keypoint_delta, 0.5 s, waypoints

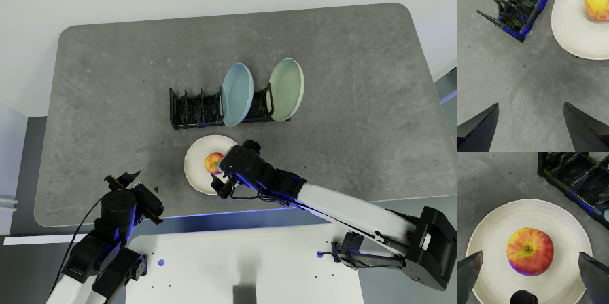R -21 727 193, -55 71 44, 62 0 79, 88. L -226 695 132, 8 69 72, 60 54 -58, 60. Camera 853, -1 96 30, 100 1 0

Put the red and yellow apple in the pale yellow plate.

R504491497500502495507503501 L500500500503502497497497503
